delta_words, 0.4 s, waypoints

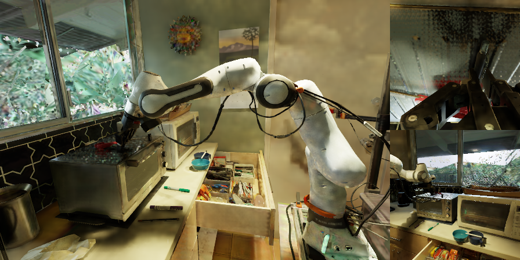R -332 248 802, -49 87 10, -21 -1 -98, 14. Camera 517, -1 23 97, 100 4 0

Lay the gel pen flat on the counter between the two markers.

R right 13 up 17 tipnear 2 tipright 9 close 14
